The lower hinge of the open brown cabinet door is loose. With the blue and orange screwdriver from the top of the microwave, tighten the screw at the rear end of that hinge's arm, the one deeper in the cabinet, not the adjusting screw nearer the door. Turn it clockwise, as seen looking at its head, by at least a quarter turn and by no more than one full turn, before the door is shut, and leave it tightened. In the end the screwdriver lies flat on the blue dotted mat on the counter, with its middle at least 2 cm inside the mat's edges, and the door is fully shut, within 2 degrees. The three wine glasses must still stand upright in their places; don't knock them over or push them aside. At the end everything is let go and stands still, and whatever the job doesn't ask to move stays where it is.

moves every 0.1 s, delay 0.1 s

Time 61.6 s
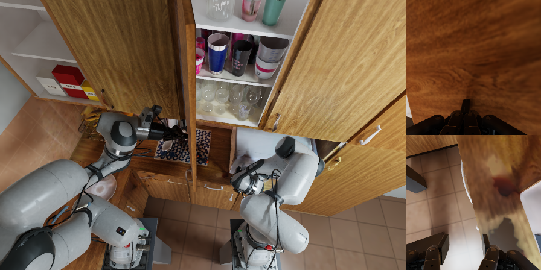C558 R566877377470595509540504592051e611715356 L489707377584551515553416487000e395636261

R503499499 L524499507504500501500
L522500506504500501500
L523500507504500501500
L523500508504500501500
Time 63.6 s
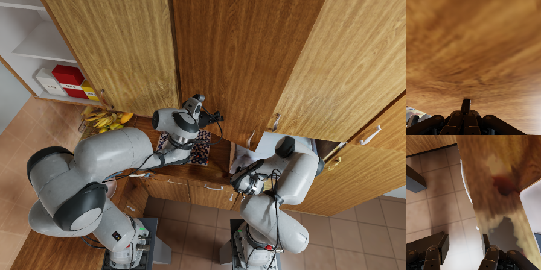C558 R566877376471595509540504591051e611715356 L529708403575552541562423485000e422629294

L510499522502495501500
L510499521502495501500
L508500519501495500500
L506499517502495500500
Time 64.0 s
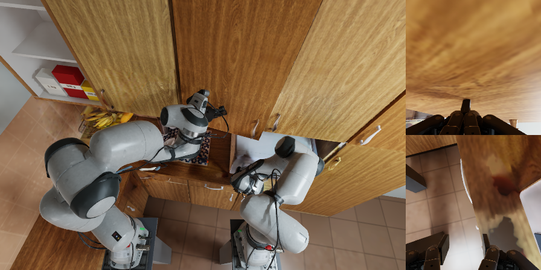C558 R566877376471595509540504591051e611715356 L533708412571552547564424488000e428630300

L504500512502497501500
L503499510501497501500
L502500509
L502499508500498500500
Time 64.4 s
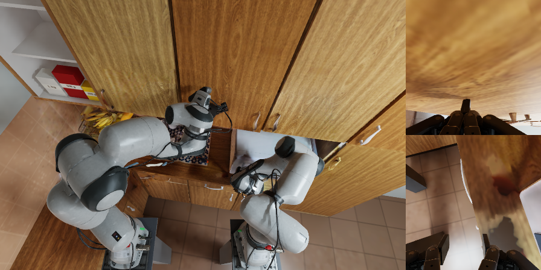C558 R566877376471595509540504591051e611715356 L535708418569552551565425489000e432631304

L501500504
hold
L491494493
L485490486
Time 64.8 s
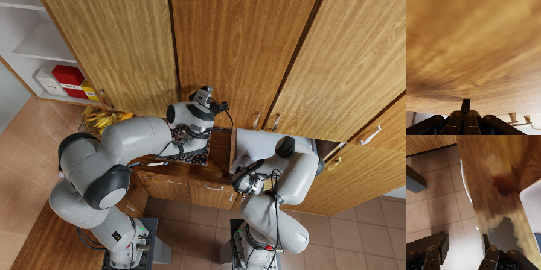C558 R566877376471595509540504591051e611715356 L535708419568552552565425490000e432631305

L483489481
L491495487
L495498491
L494496492
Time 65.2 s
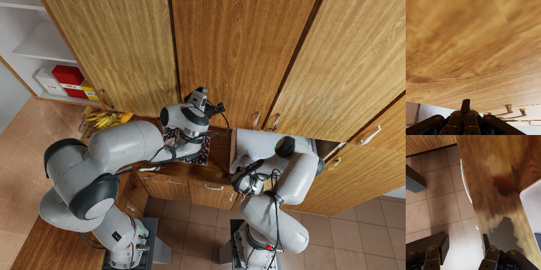C558 R566877376471595509540504591051e611715356 L531704413568551552565425490000e427629299

L492494490
L492495491
L495498493
L495498494
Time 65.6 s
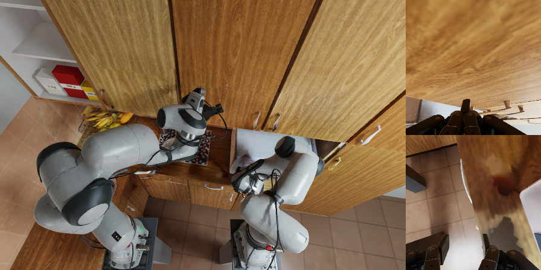C558 R566877376471595509540504591051e611715356 L528703411568552552565425490000e424629296

L495497493
L494497493
L496497494
L498499496
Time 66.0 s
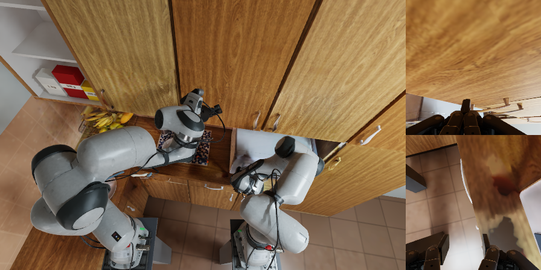C558 R566877376471595509540504591051e611715356 L526701409568552552565425490000e423629294

L499500498
hold
hold
hold
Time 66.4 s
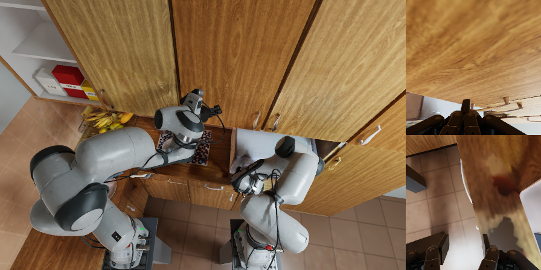C558 R566877376471595509540504591051e611715356 L526701408568552552565425490000e422628293

hold
hold
hold
hold
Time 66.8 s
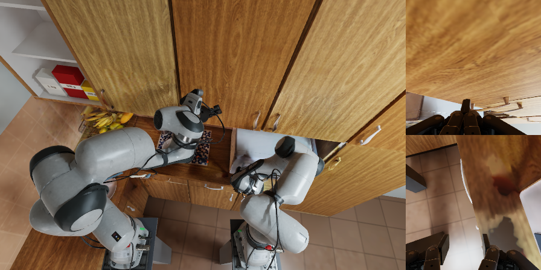C558 R566877376471595509540504591051e611715356 L526701408568552552565425490000e422628293

hold
hold
hold
hold
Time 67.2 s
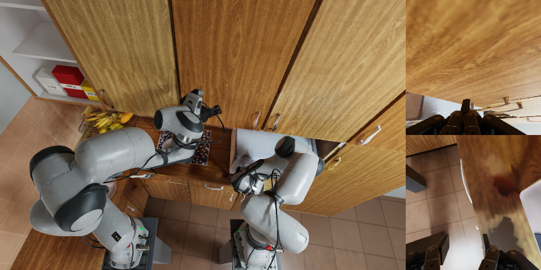C558 R566877376471595509540504591051e611715356 L526701408568552552565425490000e422628293

hold
hold
hold
hold
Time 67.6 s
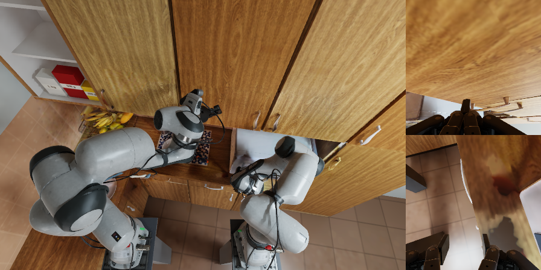C558 R566877376471595509540504591051e611715356 L526701408568552552565425490000e422628293

done
